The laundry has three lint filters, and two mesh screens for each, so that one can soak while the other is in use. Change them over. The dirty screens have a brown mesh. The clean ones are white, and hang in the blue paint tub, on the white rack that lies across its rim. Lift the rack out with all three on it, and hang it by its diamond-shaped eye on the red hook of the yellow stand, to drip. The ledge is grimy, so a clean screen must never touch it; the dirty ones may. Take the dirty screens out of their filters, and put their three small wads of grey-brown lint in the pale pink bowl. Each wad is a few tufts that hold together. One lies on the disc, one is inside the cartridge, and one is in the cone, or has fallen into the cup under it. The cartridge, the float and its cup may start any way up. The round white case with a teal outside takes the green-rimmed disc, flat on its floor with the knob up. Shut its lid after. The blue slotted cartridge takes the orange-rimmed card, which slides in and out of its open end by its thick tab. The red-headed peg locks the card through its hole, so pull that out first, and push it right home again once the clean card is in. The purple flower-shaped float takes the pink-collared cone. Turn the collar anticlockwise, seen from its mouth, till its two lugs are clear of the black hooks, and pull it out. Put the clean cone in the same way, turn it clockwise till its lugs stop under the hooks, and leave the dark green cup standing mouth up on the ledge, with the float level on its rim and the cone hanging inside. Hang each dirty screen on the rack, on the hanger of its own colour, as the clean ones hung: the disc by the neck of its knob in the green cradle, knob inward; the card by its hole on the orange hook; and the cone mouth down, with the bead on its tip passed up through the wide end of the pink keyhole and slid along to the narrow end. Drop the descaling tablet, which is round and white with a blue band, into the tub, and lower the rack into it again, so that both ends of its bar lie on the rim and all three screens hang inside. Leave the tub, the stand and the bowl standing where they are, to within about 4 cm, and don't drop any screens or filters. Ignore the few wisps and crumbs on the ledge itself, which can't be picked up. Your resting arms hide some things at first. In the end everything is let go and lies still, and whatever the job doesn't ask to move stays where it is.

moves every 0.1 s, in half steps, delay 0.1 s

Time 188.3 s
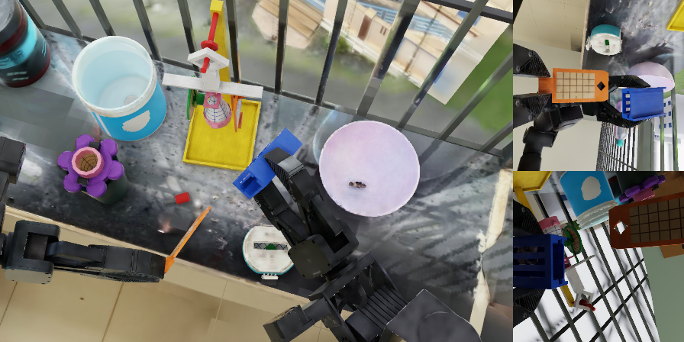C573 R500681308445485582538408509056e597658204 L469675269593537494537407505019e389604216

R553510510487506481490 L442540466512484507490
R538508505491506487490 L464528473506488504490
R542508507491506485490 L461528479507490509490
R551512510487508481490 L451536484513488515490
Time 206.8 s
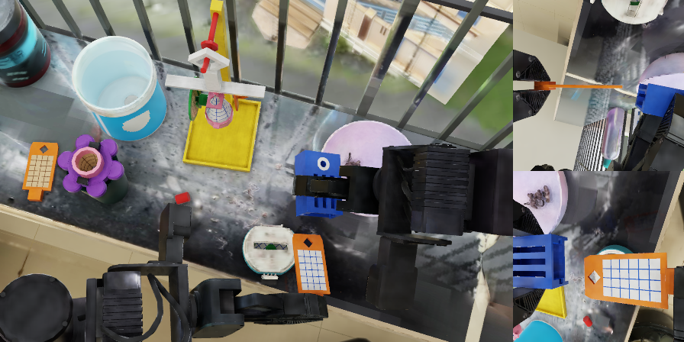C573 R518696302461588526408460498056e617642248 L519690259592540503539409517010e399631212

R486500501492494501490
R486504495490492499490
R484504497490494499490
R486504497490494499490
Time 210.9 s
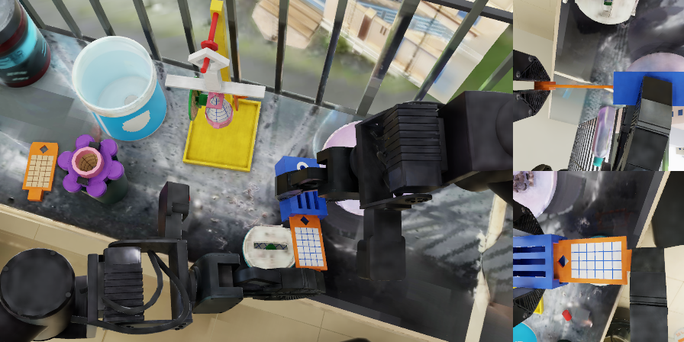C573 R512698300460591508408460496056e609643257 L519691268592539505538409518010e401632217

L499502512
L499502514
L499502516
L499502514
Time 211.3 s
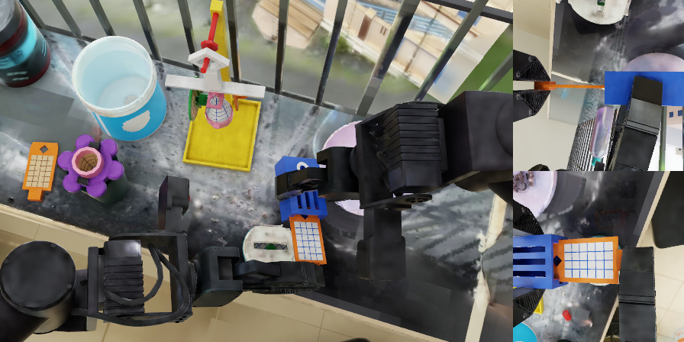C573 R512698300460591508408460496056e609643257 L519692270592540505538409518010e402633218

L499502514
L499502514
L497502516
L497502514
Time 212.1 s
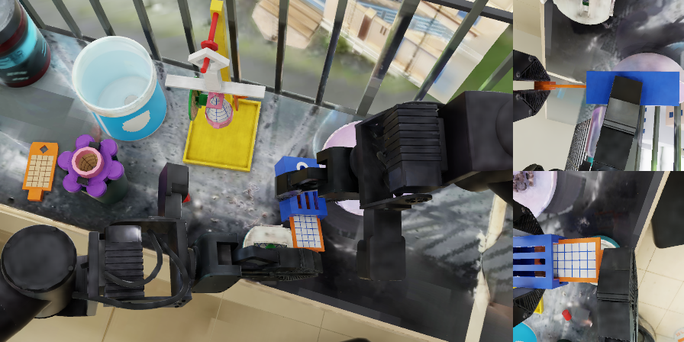C573 R512698300460591508408460496056e609643257 L518692274592540505538409518010e403633221

L499502514
L499502514
L499502516
L497502514
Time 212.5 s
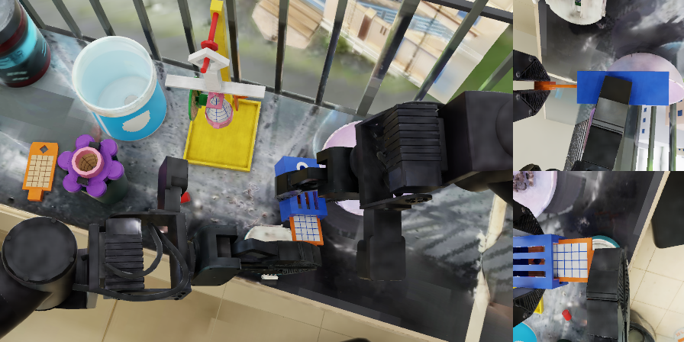C573 R512698300460591508408460496056e609643257 L518693276592540505538409518010e404633222

L497502514
L499502514
L499502516e510510503
L499502514
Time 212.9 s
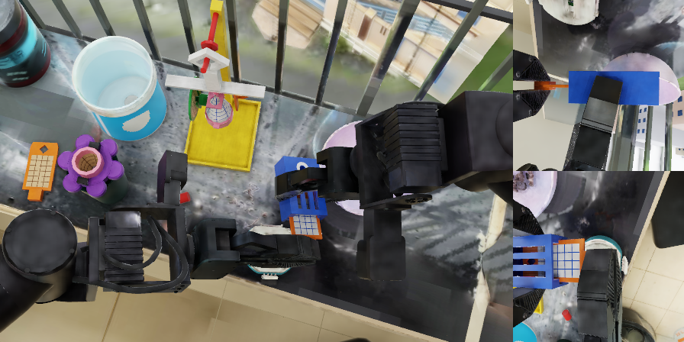C573 R512698300460591508408460496056e609643257 L518693279592540505539409518010e405634224

L501502512
L501504510
L499502512
L499502512
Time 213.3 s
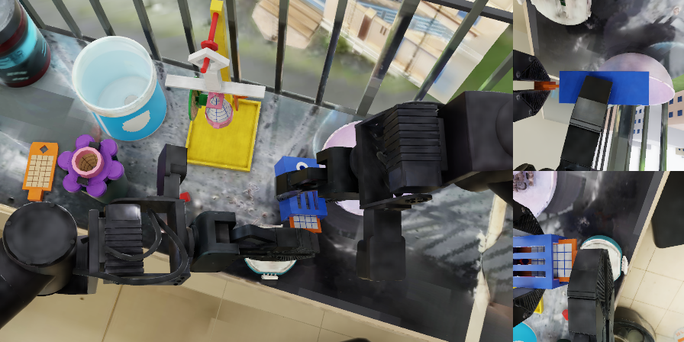C573 R512698300460591508408460496056e609643257 L518693281592540505538409518010e406635224

L499502514
L499502514
L499502516
L499502512
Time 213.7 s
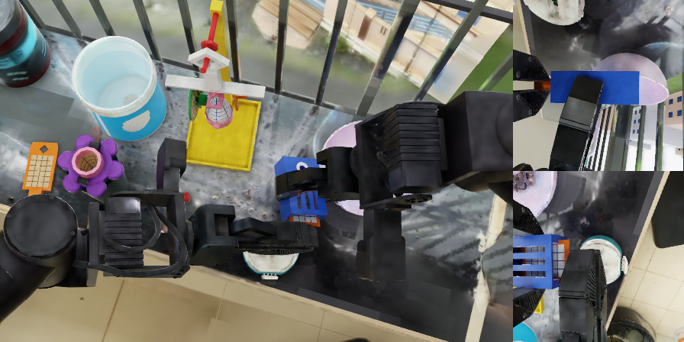C573 R512698300460591508408460496056e609643257 L517694283592540505538409518010e407635226

L499502512
L499502512
L499502514
L499502512
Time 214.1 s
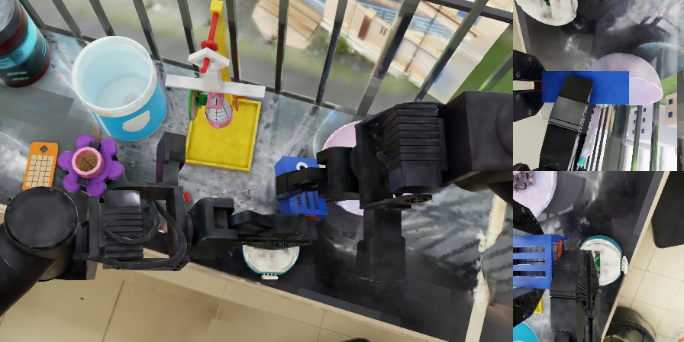C573 R512698300460591508408460496056e609643257 L517694285592540505538409518010e408635227

L499502508
L500502506
L500502506
L500502506
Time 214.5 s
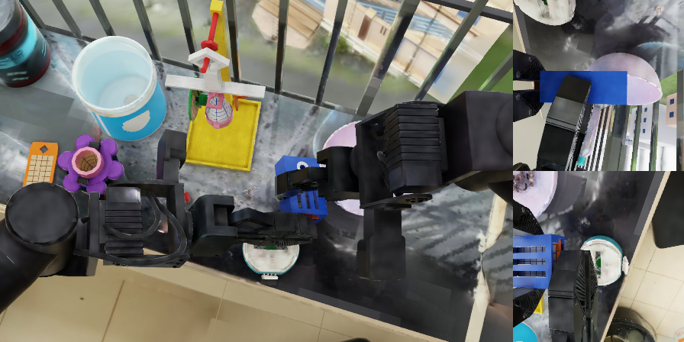C573 R512698300460591508408460496056e609643257 L517694286592540504538409518010e409635228

L500502506
L498500506
L498500504
L498500504
L500500504500500500521
L500500504500500500521
L498500502500500500518
L502498498500500500508
L502496498
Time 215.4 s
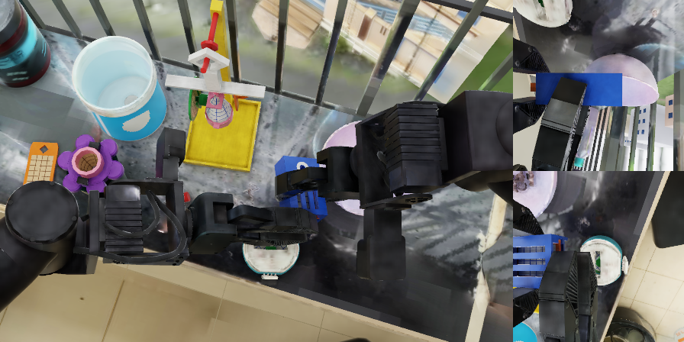C573 R512698300460591508408460496056e609643257 L517695287591540505539410518028e409635229

L502496498
hold
hold
L475488490
L447476484502502500500
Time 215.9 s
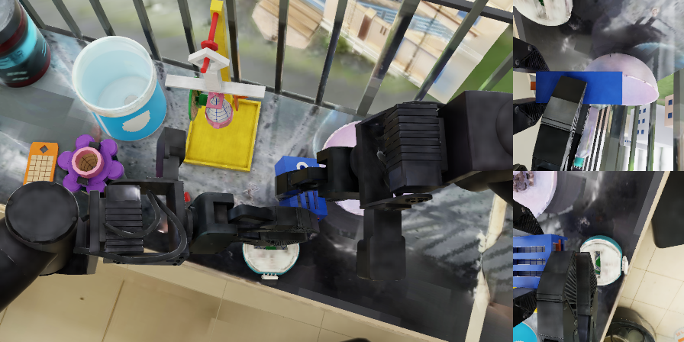C573 R512698300460591508408460496056e609643257 L516694286592540505539409518030e408634228

L449480488
L452488476509510509500
L451492454517522515500
L462494469513516513500
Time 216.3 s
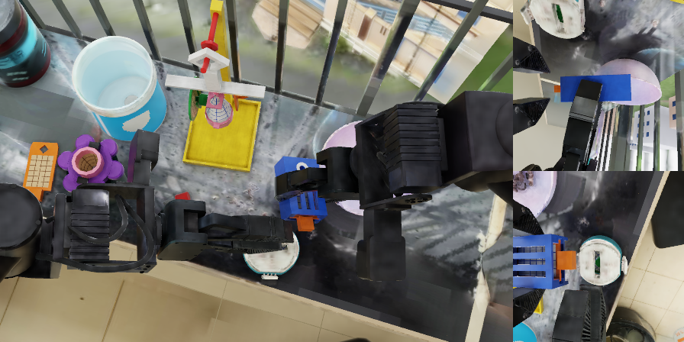C573 R512698300460591508408460496056e609643257 L506691281590543502543410511030e403630225

L464494475513518513500
L457500463517524517500
L450498468521528520500
L454500473521528520500
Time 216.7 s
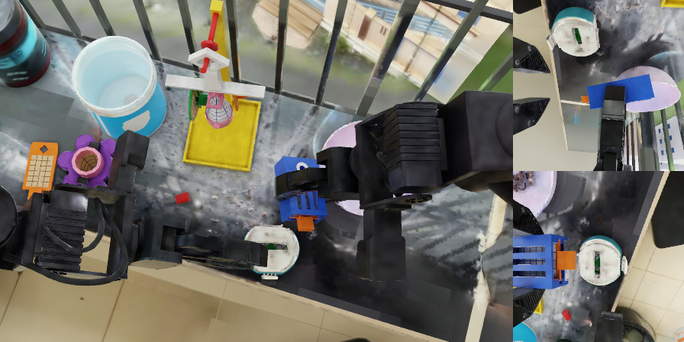C573 R512698300460591508408460496056e609643257 L498691275584553494553416494030e399625223

L459502483521528518500e496488506
L461504487519530517500e499492510
L466508496519528519500
L470510498519530519500
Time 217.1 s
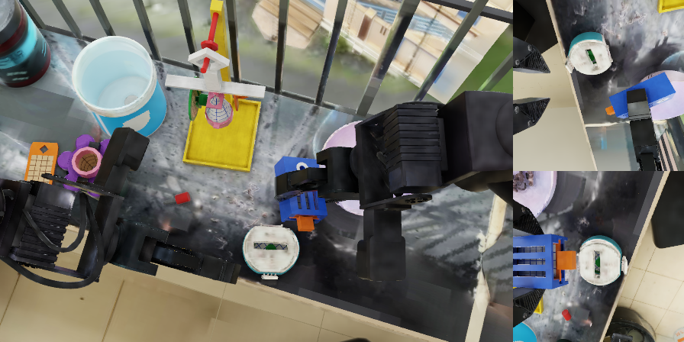C573 R512698300460591508408460496056e609643257 L488693271574566486561426471030e398621225

L473510506519530519500
L475512512519530519500
L479516515517530519500
L479518519517530519500
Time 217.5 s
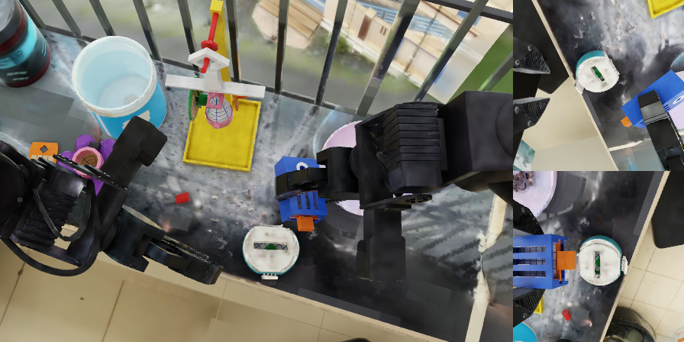C573 R512698300460591508408460496056e609643257 L482696272560578481562440450030e400619230

L482518525517532521500
L482518527517532521500e520468550
L488518533517530521500e522464552
L479522539516530523500
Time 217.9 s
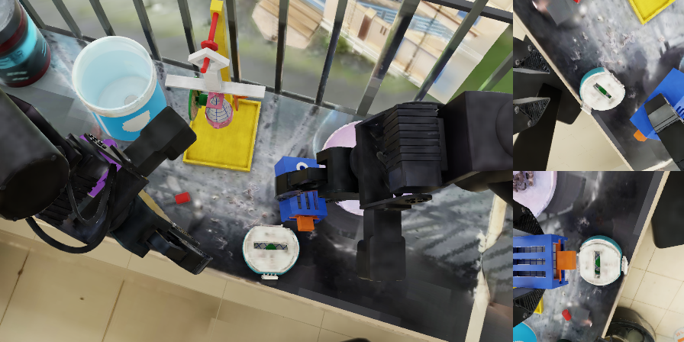C573 R512698300460591508408460496056e609643257 L477701278544588480557456431030e403615238

L485522545517530521500
L485522545517530521500
L487522547518530523500
L486524549518530523500
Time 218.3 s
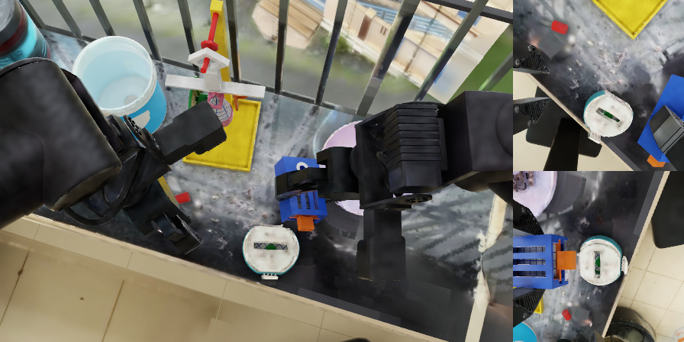C573 R512698300460591508408460496056e609643257 L473705287526595485547474416030e409611247

L491522547517528521500
L491518541513522517500
L494514534511518515500
L493508518505510508500
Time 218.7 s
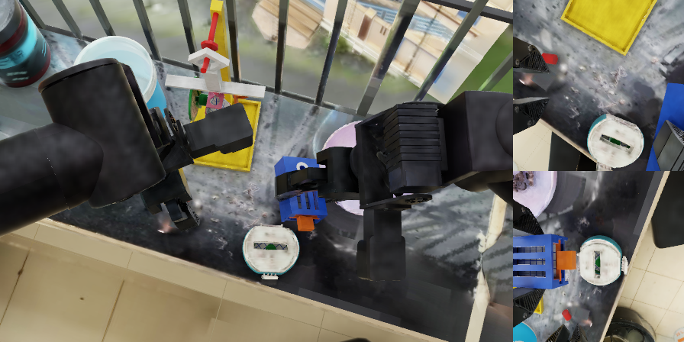C573 R512698300460591508408460496056e609643257 L471709296511599492533489406030e415608254

L495506514504508506500
L491508519505508508500
L495508518505508508500
L497506514506508506500
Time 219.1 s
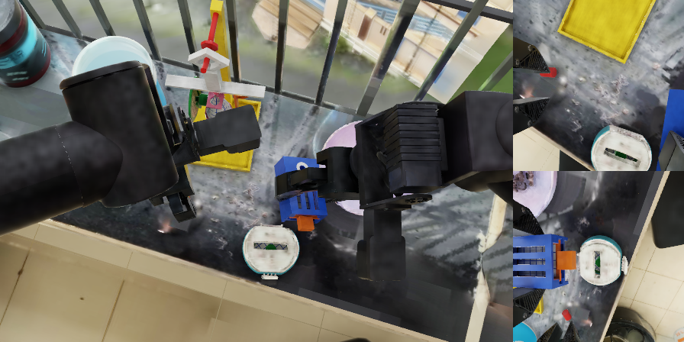C573 R512698300460591508408460496056e609643257 L470711300505600496528494404030e418607256

L497506512504506504500
L495506510504506504500
L495506512504506506500
L495506512504506506500
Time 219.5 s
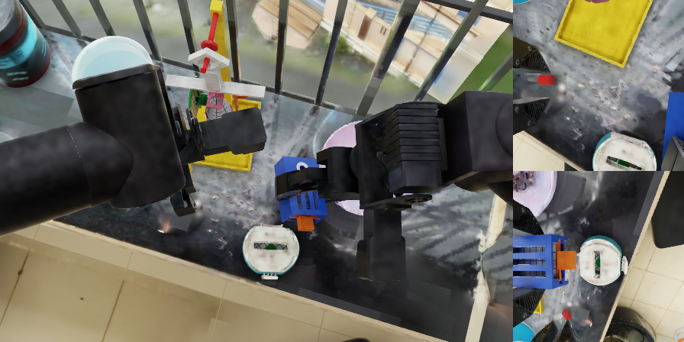C573 R512698300460591508408460496056e609643257 L470712302502600499524498403030e420606257

L497504508
L496502502
hold
hold
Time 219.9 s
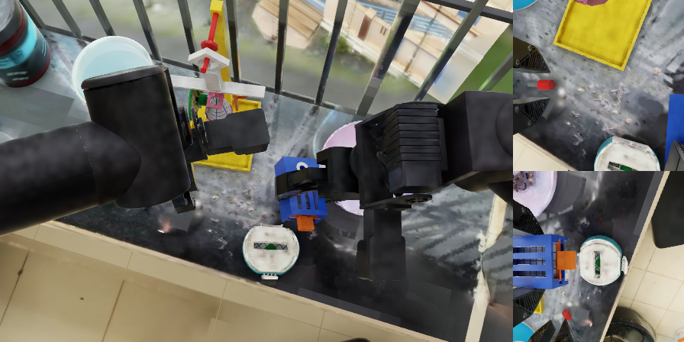C573 R512698300460591508408460496056e609643257 L470712304500600500522500402030e421606258

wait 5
L500516500
L500530500
L500536496
L500532494
L500522496
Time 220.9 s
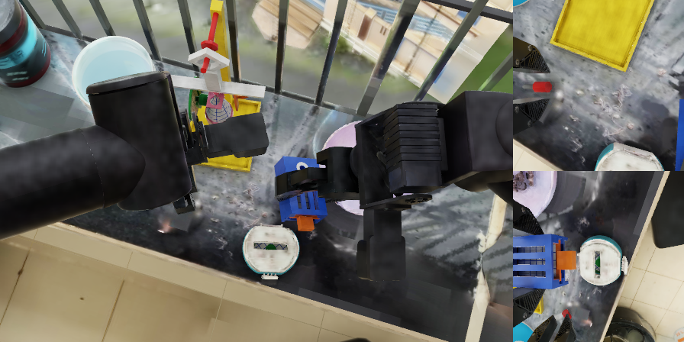C573 R512698300460591508408460496056e609643257 L469717304500600500522500402030e422608258

L502518496
L502516496
L502516496
L500516496
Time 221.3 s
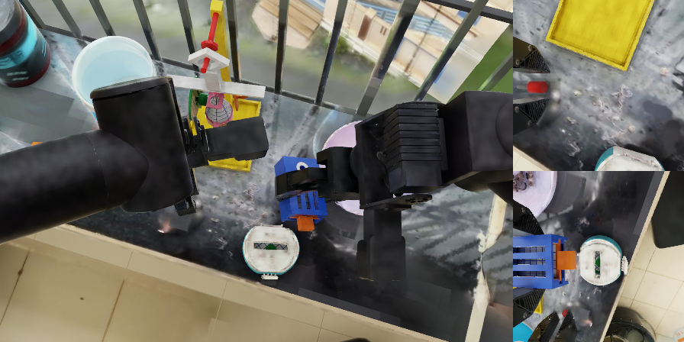C573 R512698300460591508408460496056e609643257 L469720304500600500522500402030e423610258

L500516496
L500516496
L502510496
L502506496
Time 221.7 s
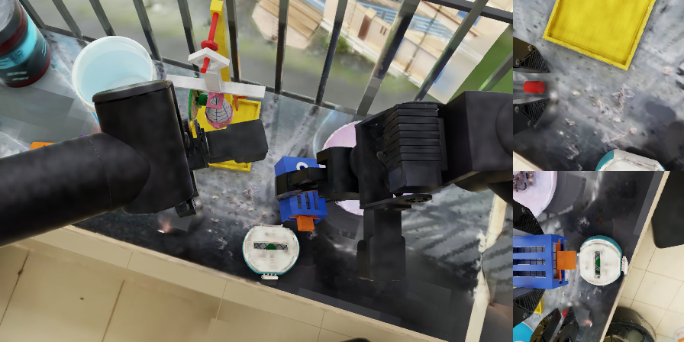C573 R512698300460591508408460496056e609643257 L469722304500600500522500402030e423611258

L502504496
L500504496
L500504498
L500502498
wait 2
L500500500500498500471
